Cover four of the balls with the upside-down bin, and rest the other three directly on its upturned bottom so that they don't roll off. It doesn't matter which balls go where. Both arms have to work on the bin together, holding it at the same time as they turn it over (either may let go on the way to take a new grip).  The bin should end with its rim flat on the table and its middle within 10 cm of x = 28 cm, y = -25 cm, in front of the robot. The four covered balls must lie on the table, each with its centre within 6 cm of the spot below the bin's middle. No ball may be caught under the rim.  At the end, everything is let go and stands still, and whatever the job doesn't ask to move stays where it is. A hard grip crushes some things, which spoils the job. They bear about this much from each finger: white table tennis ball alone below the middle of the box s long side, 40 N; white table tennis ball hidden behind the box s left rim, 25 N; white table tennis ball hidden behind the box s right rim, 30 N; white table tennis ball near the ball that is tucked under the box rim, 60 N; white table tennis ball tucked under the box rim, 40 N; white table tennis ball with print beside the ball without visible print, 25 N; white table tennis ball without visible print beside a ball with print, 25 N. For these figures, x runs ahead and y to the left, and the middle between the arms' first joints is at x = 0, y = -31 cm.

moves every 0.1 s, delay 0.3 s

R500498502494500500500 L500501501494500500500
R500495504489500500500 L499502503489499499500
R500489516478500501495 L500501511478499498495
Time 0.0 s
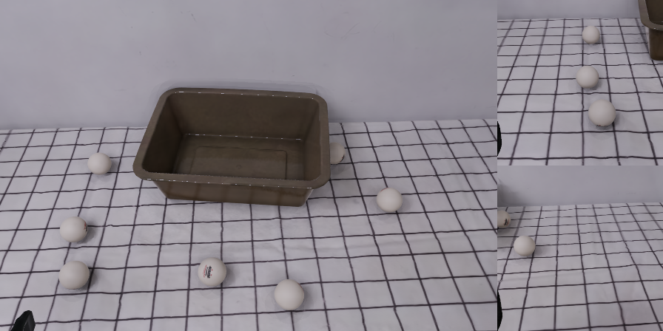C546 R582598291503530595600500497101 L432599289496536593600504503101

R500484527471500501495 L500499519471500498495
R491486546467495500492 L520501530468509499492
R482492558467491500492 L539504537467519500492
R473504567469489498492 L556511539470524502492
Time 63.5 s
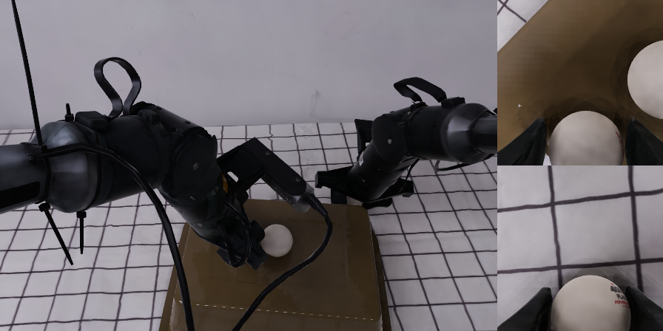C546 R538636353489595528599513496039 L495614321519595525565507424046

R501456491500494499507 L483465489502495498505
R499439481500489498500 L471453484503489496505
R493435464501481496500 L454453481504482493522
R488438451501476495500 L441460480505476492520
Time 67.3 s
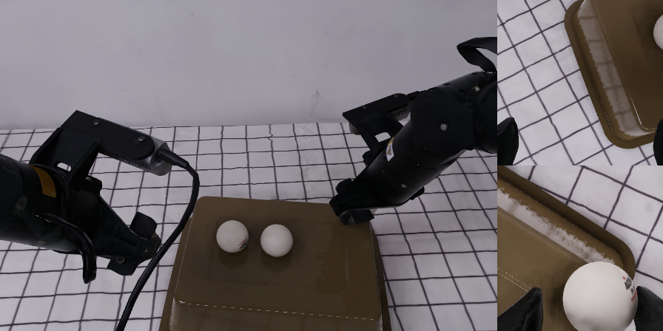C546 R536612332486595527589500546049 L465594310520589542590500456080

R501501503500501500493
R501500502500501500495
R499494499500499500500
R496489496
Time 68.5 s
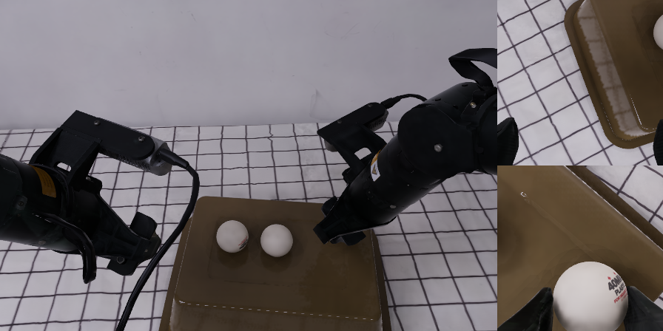C546 R528609323482595526581499558039 L465594310520589542590500456080

R498497496
R499496497
R499496497
R499496497
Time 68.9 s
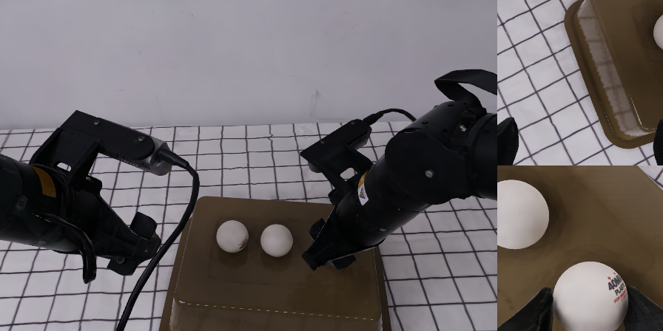C546 R523609316481595523577500563039 L465594310520589542590500456080

R499497498
hold
hold
hold
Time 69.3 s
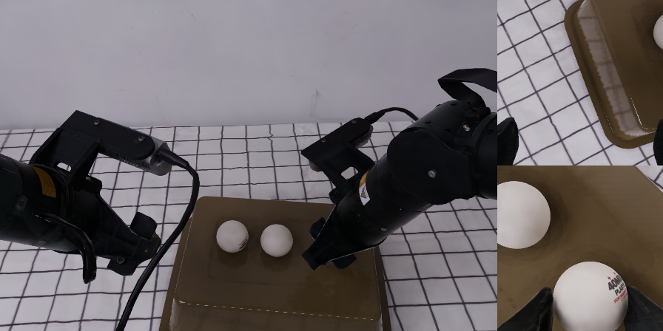C546 R523609316481595524577500563039 L465594310520589542590500456080

R501506500500501501500
R502512501499502501500
R500514503
R497513504
R498511504
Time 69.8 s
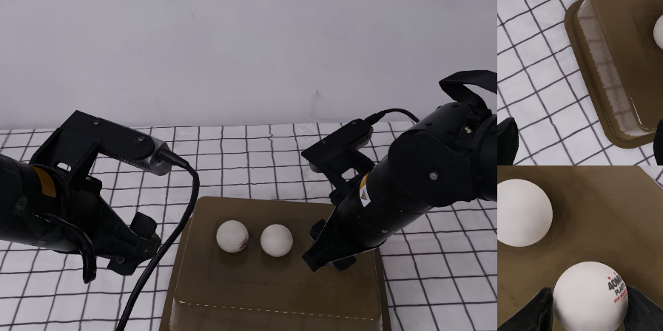C546 R523609315481595524577500563039 L465594310520589542590500456080

R499508503
R499505502499502501514
R499504502499501501506
R500504502
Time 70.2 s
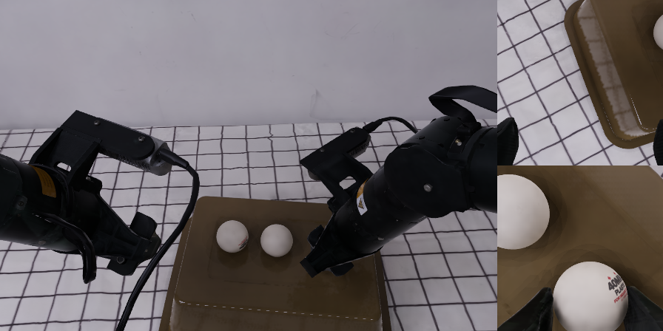C546 R523612316480595524577500563039 L465594310520589542590500456080

R500504502
R500502501
R500499500
R503486497
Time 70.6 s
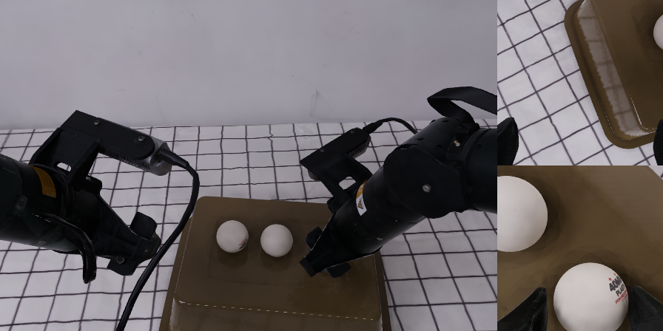C546 R523613316480595524578500563045 L465594310520589542590500456080

R506474493
R527458489504506502513
R546447487508512504513
R566451487510518505528
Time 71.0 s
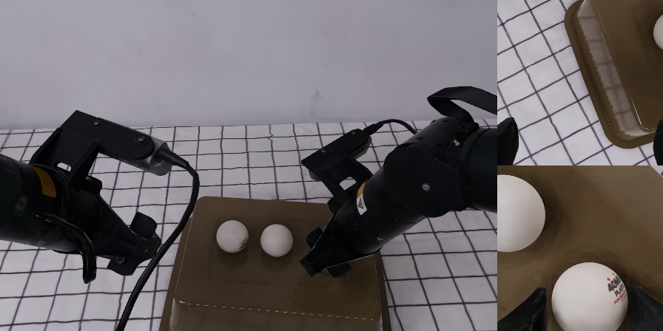C546 R523612316480595524578501562045 L465594310520589542590500456080

R577460486510521505522
R561480491508516504510
R541495496505511502500
R519501499502504501500
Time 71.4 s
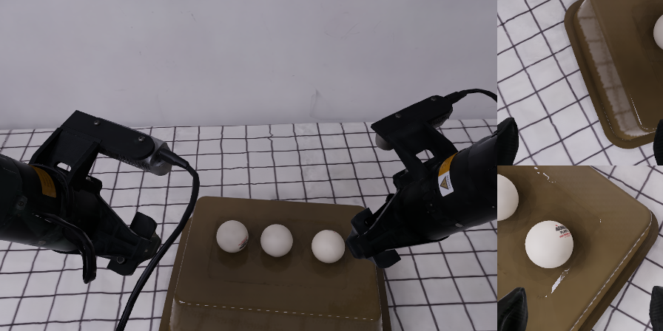C546 R538596313478591535586501551074 L465594310520589542590500456080

R506499501
R501497501
R500496500
R500496500
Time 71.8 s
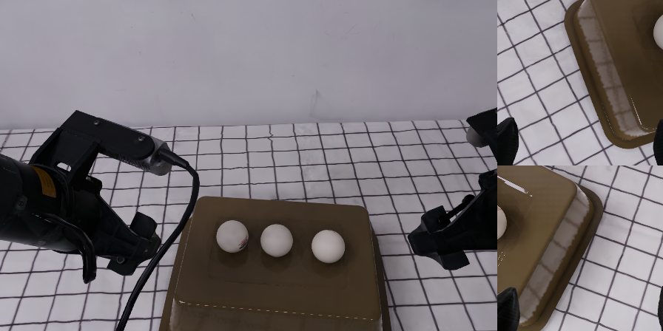C546 R552594311481589542592501539079 L465594310520589542590500456080

R500497500
R500498500
hold
hold
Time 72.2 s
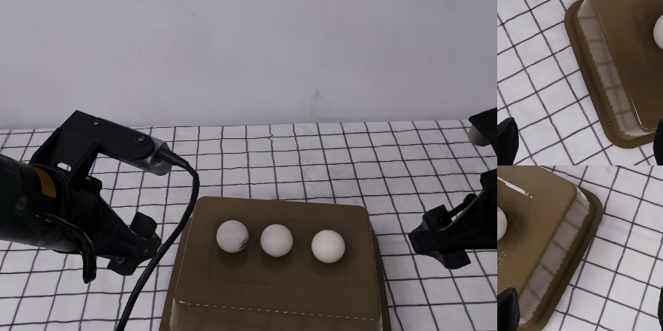C546 R552594311481589542592501539079 L465594310520589542590500456080

hold
hold
hold
hold
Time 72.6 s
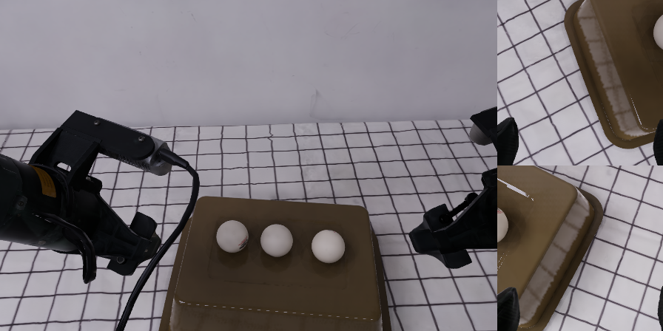C546 R552593311481588543592501540079 L465594310520589542590500456080

hold
hold
hold
hold
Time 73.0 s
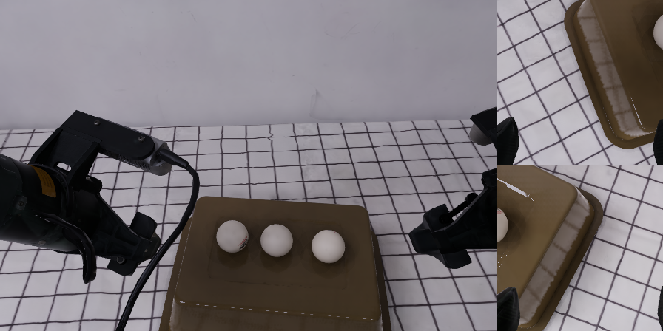C546 R552593311481588543592501540079 L465594310520589542590500456080

hold
hold
hold
hold
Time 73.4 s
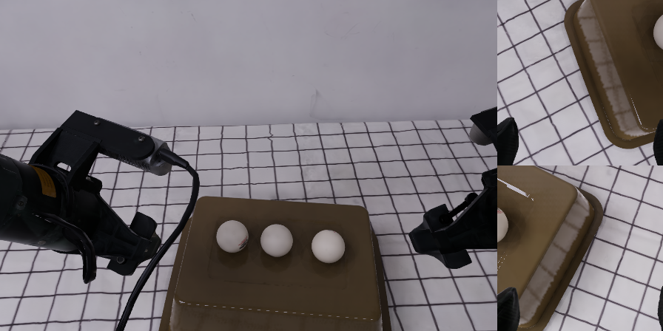C546 R552593311481588543592501540079 L465594310520589542590500456080

done
